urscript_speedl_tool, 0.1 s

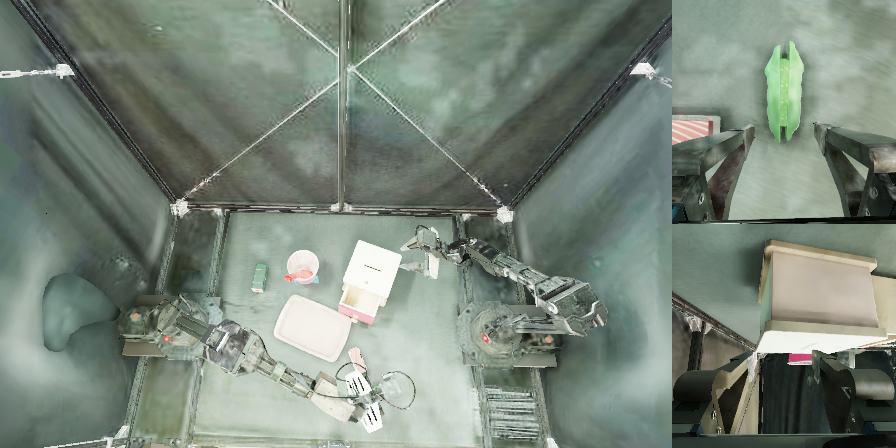R 206 1100 422, -81 58 11, -14 -1 -99, 51. L 104 1199 37, 39 90 17, 38 1 -92, 50. Camera 1237, 0 90 44, 100 0 0

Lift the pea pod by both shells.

speedl(in_tool([0.000, 0.000, 0.000, 0.00, 0.00, 0.00]), a=5) # right
rq_move(0) # right
speedl(in_tool([-0.008, 0.005, 0.033, 0.00, 0.00, 0.00]), a=5) # left
rq_move(1) # left
